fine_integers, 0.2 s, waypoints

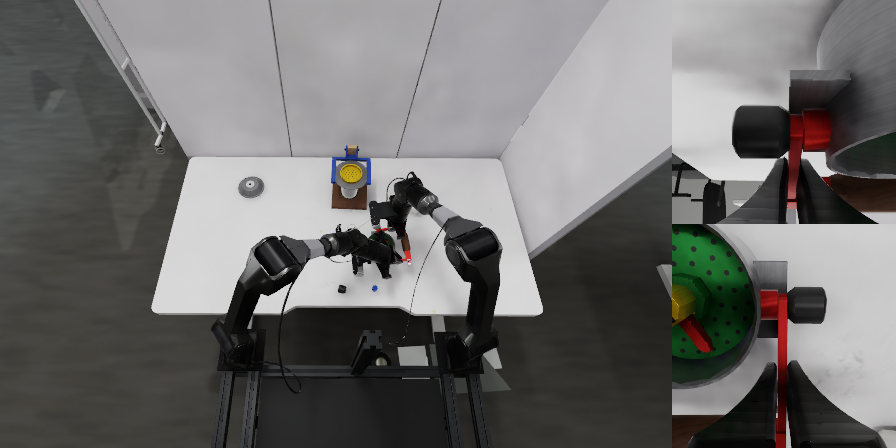R 365 -129 69, -1 7 -100, 100 10 0, 5. L 252 -140 67, 7 -71 -70, 100 10 0, 5. Camera -151 46 1043, 47 0 -88, 2 -100 1
36485,-12874,6874,-20749,-22902,-659,471,25223,-13963,6708,16590,18241,-6927,469

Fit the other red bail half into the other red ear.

36439,-12845,6879,-20832,-22840,-534,0,25175,-13908,6714,16661,18203,-7106,1684
